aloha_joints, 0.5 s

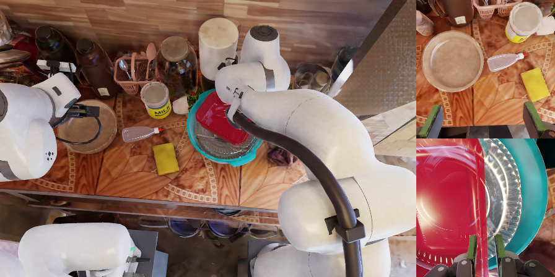R joints 18 1 -2 -128 4 125 -46, 486 -124 210, -8 3 -100, 88 -46 -9, 25. L joints 6 -62 6 -161 1 125 11, 345 342 387, 44 1 -90, 1 -100 0, 91. Camera -15 -36 1150, 37 2 -93, 8 -100 1
[0.103, -1.073, 0.102, -2.802, 0.025, 2.189, 0.193, 1.00, 0.315, 0.026, -0.028, -2.227, 0.066, 2.177, -0.805, 0.27]

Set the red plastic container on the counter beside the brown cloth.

[0.103, -1.073, 0.102, -2.802, 0.025, 2.189, 0.193, 1.00, 0.314, 0.018, -0.025, -2.238, 0.075, 2.186, -0.809, 0.00]
